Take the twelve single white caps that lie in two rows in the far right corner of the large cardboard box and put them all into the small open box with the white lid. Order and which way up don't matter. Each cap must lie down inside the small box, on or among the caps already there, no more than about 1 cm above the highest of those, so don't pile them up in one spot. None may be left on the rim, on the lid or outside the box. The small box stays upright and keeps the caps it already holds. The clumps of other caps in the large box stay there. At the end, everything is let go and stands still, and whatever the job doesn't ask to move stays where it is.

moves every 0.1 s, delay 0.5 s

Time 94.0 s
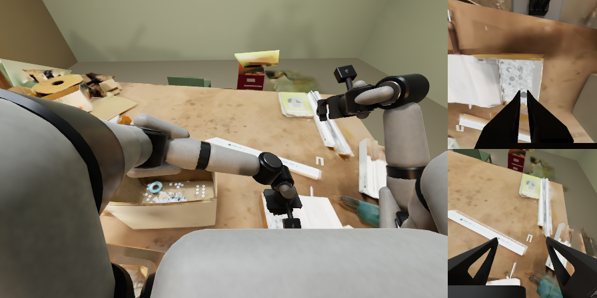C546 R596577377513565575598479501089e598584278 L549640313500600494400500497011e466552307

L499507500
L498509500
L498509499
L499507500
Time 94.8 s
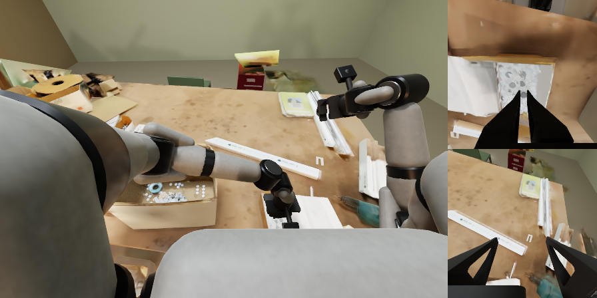C546 R596577377513565575598479501089e598584278 L549647313500600495400500496011e468556307

L497501500
L497501501
L498501501
hold
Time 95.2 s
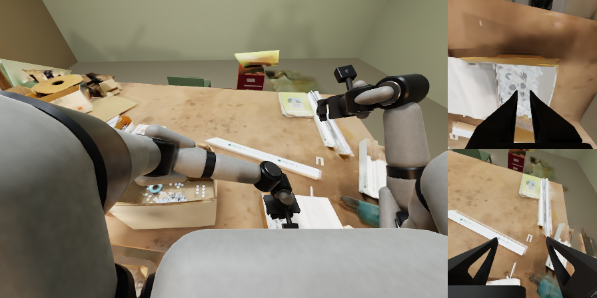C546 R596577377513565575598479501089e598584278 L550648313501600494400501496021e468556307

L498500501
hold
hold
L496483501
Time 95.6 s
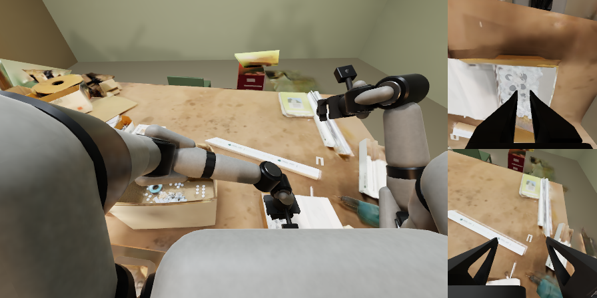C546 R596577377513565575598479501089e598584278 L550648313501600494400501497021e468555307

L492466503
L489451506500500501528
L489446509501499501528
L488445510501499500516
L487447508
L482448510
L479449510
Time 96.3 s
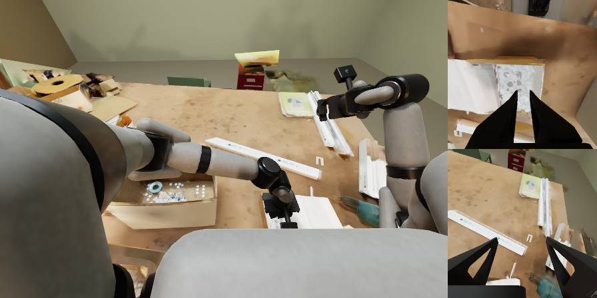C546 R596577377513565575598479501089e598584278 L547639312500600493400500499033e464550307

L472455513
L466459515
L465469514
L466477514
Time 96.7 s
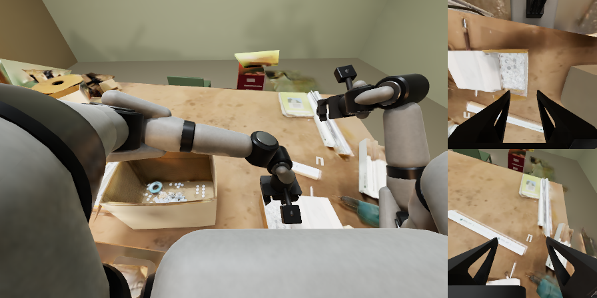C546 R596577377513565575598479501089e598584278 L542618315501600494400500498048e455537306

L470483511
L470486512
L469488513
L469491513499499500500
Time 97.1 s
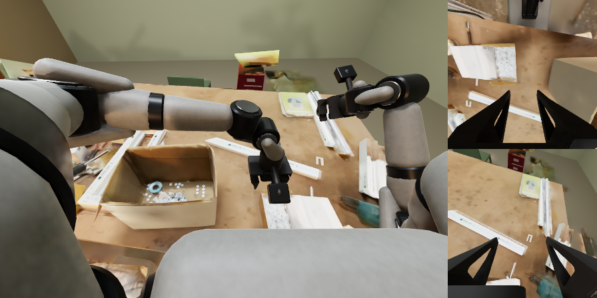C546 R596577377513565575598479501089e598584278 L530603320500600494400500498048e446526301

L470493514
L468495515
L469495514
L469496515
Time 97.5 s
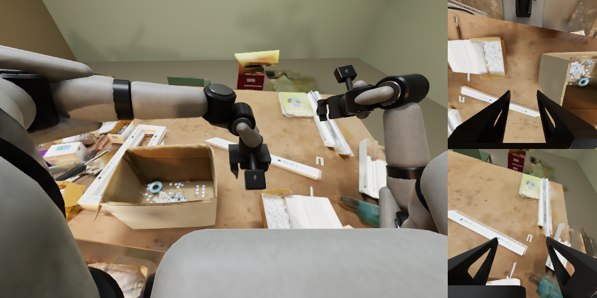C546 R596577377513565575598479501089e598584278 L516599324499600494400499499048e438521295

L468497516501498499500
L469499514
L469503514
L470507514
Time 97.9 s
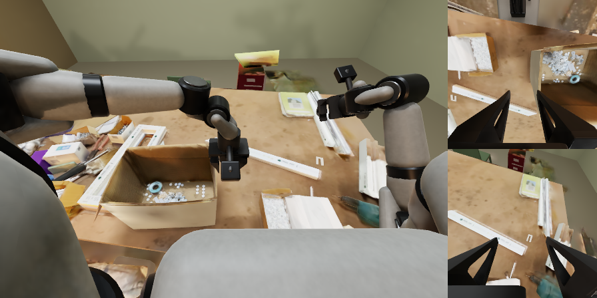C546 R596577377513565575598479501089e598584278 L504598329499600492400499498048e433519290

L471509513
L475515510
L479522510
L482524508499499499500
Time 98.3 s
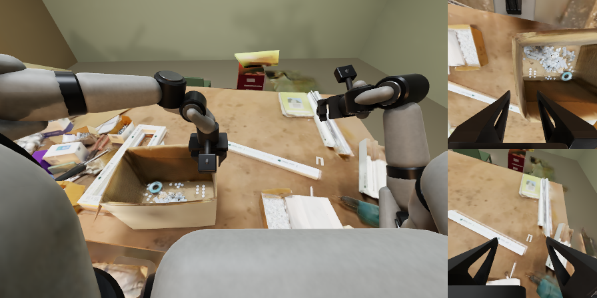C546 R596577377513565575598479501089e598584278 L491599335499600493400499497048e429518287

L489527506
L495530505
L500531502
L503532501
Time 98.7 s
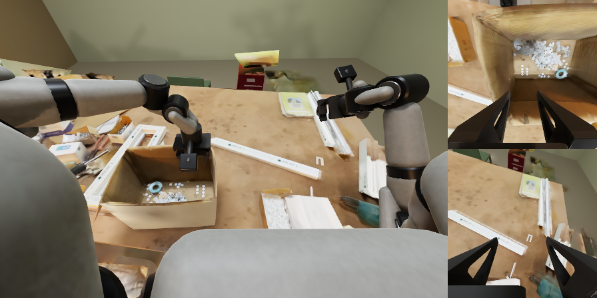C546 R596577377513565575598479501089e598584278 L479606339499600493400499497048e428521286

L506532502
L508531502
L507531502
L508532503e504528504
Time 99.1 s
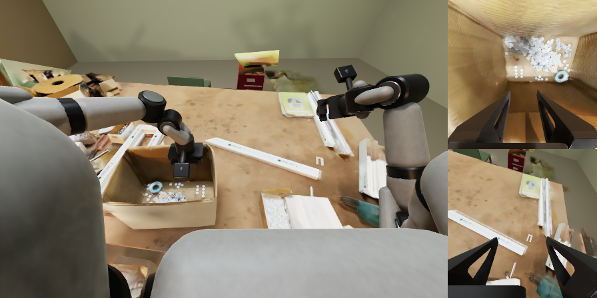C546 R596577377513565575598479501089e598584278 L474619340499600492400499496048e428529288

L508531502e505528503
L508530499
L506526500
L507520503
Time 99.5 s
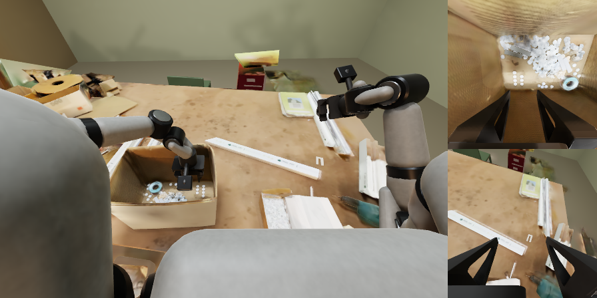C546 R596577377513565575598479501089e598584278 L475633340499600492400499497048e429537290

L506515504
L506511504
L505508505
L505506505
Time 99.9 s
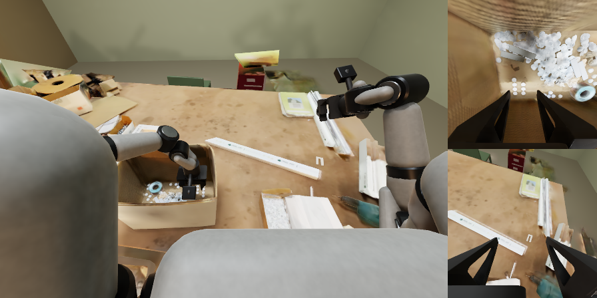C546 R596577377513565575598479501089e598584278 L476646339499600491400499497048e431546291

L504505504
L504505504
L504505505
L504505505
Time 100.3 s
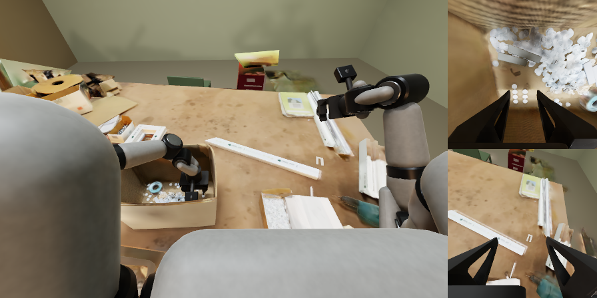C546 R596577377513565575598479501089e598584278 L477652339499600491400499497048e433551292

L504503505
L503500504
L503497505
L503497505
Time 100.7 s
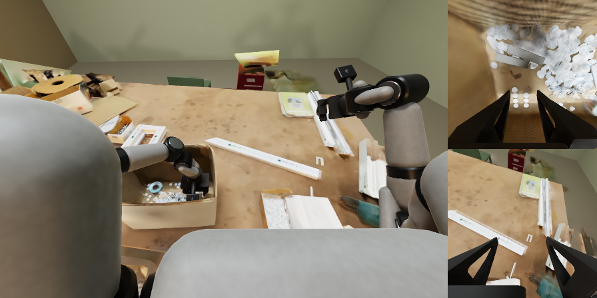C546 R596577377513565575598479501089e598584278 L477655339499600491400499497048e434553292

L503497505
L503497505
L503497503
L502498501
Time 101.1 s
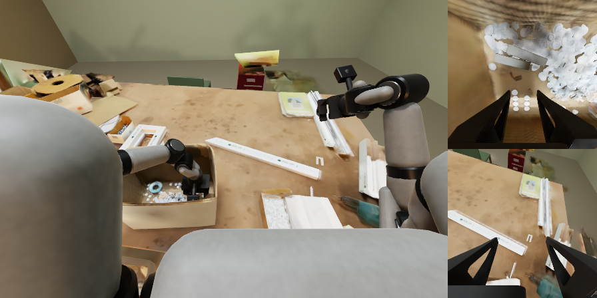C546 R596577377513565575598479501089e598584278 L478656339499600491400499497048e434554292

L501499501
hold
hold
hold
L501503501
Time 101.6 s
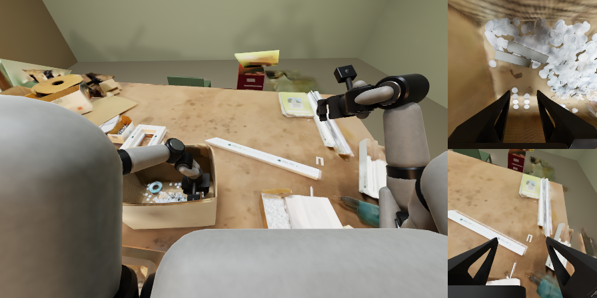C546 R596577377513565575598479501089e598584278 L478656340500600492400499496048e435555292

L502507501
L502508500
L499507499
L499506500
L499507501
L499507500
L499504499500500501495
L498501500500500501495
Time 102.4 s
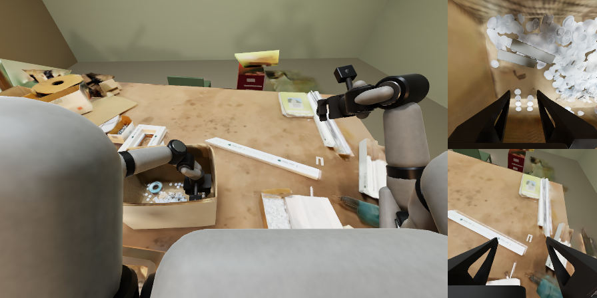C546 R596577377513565575598479501089e598584278 L479658340500600492400500496048e436556293

L498500500500500501490
L498500500500500500490
L498500500500500500490
L498500500500500501490
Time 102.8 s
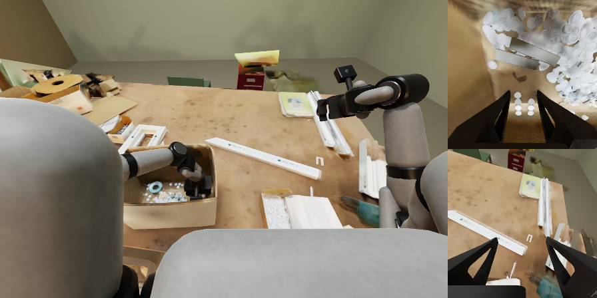C546 R596577377513565575598479501089e598584278 L480661340500600492400500496047e437558293

L498500500500500501490
L500500500500500500490
L500500500500500500490
L499500499500500500490
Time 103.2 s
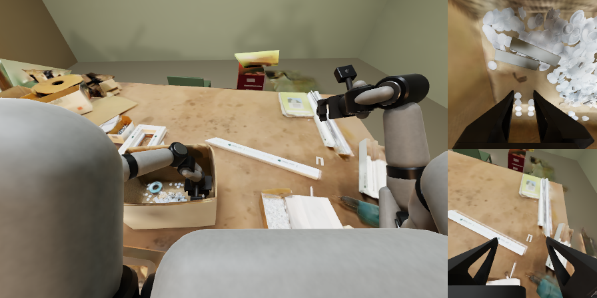C546 R596577377513565575598479501089e598584278 L479661340500600492400500496033e437558293

L499500500500500500491
L501500500500501500493
L501500500500501500494
L502500499500500500495
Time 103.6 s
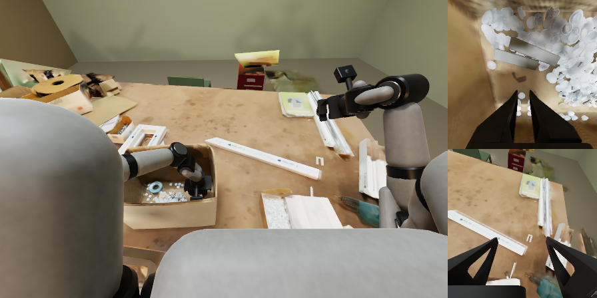C546 R596577377513565575598479501089e598584278 L479661340500600492400500496017e437558293

L502500500500500500495
L502500500500500500505
hold
hold
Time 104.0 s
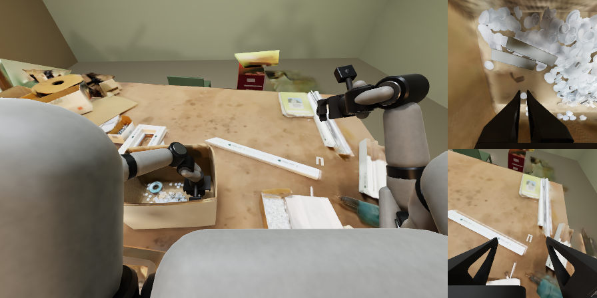C546 R596577377513565575598479501089e598584278 L479661340500600492400499496011e436558293

hold
hold
hold
hold
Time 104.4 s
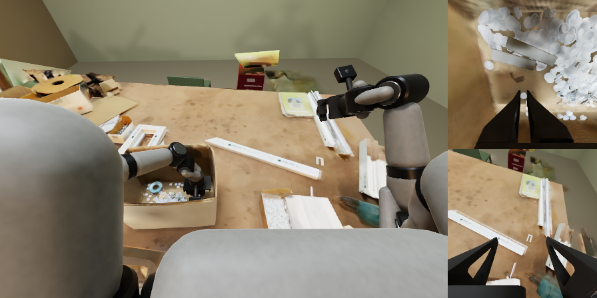C546 R596577377513565575598479501089e598584278 L479661340500600492400499496011e436557293

hold
L497482501
L492464502
L488448505
L485443505
L490443500
L492444500
L493443501
L494443500
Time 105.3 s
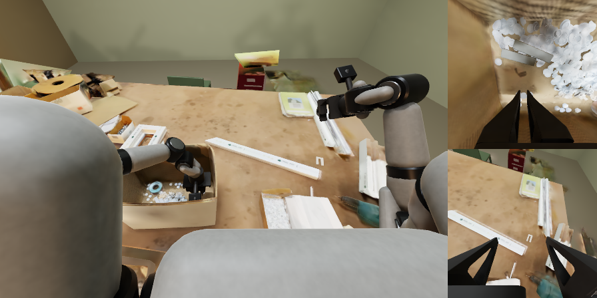C546 R596577377513565575598479501089e598584278 L478649342502600493400501495011e433551292

L501444497
L508446495
L521453490
L530458488
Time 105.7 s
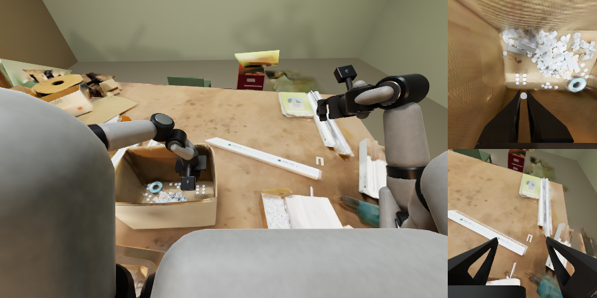C546 R596577377513565575598479501089e598584278 L476627342502600493400501495011e428536289

L534473485
L532485487
L532491485
L533495484500502501500
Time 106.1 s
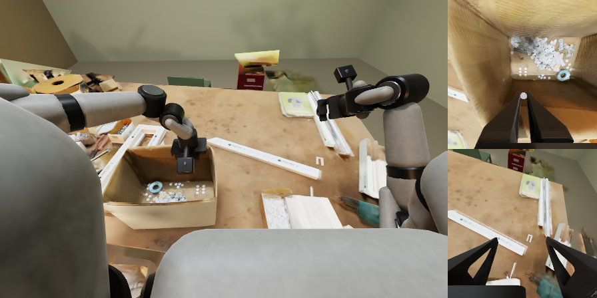C546 R596577377513565575598479501089e598584278 L481606341501600493400501495011e427525287

L535495486
L534498485
L534499484
L534499484
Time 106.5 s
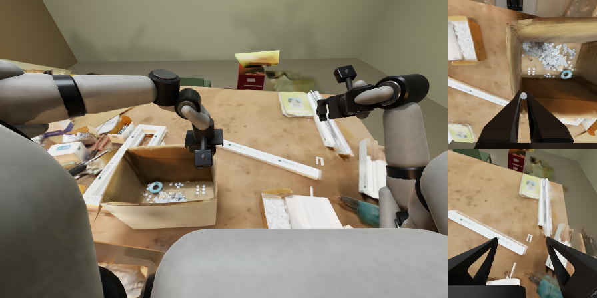C546 R596577377513565575598479501089e598584278 L494599336501600493400501495011e430520288

L535498484
L534500484
L534503483500502501500
L534504483
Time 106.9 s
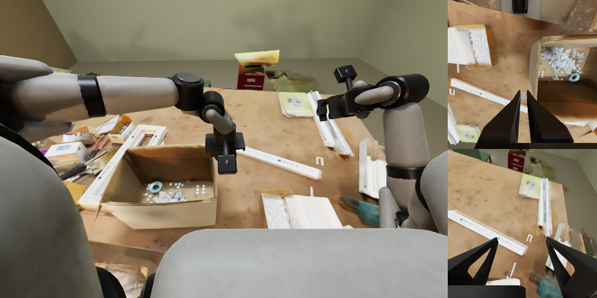C546 R596577377513565575598479501089e598584278 L508598331501600494400501495011e434521292

L532509484
L531513484
L529517484
L526521487e525509513
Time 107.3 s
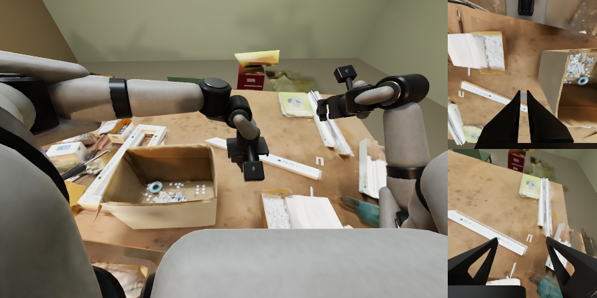C546 R596577377513565575598479501089e598584278 L523598326501600494400501495011e440524298

L523526489e525510511
L523526490
L521527492
L516533490500502500500
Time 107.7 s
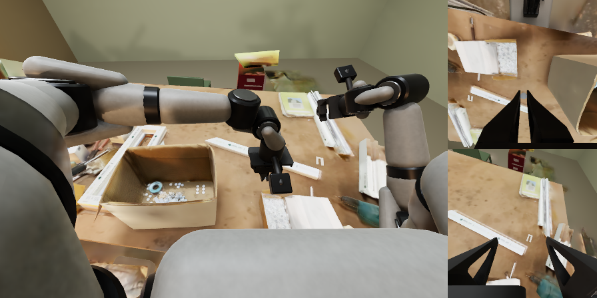C546 R596577377513565575598479501089e598584278 L536602320502600495400501497011e449528304

L513535491
L513534493
L511534494
L509536493
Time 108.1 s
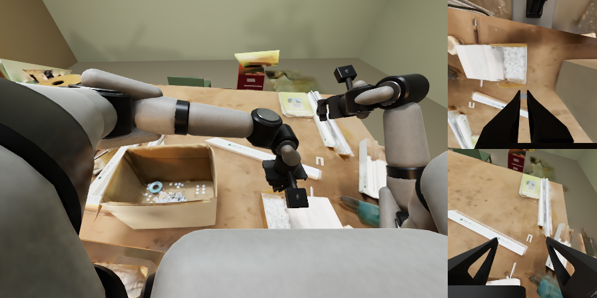C546 R596577377513565575598479501089e598584278 L546612317500600495400500497011e458535308

L509534493
L508529494
L506524494
L503516496
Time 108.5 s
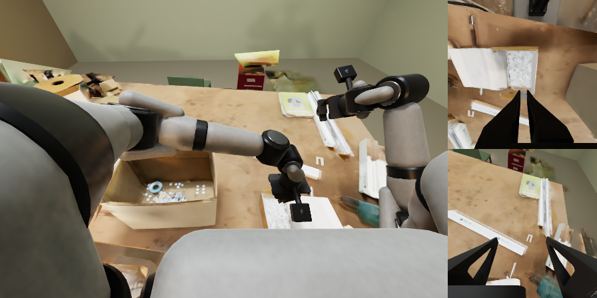C546 R596577377513565575598479501089e598584278 L550626315500600495400500498011e465543309

L502513496
L502513497
L500513496
L499509496
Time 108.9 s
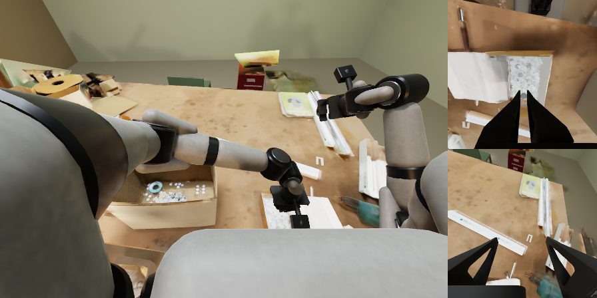C546 R596577377513565575598479501089e598584278 L554638314500600495400500497011e470550309

L499507498
L499507498
L498508497
L498509496
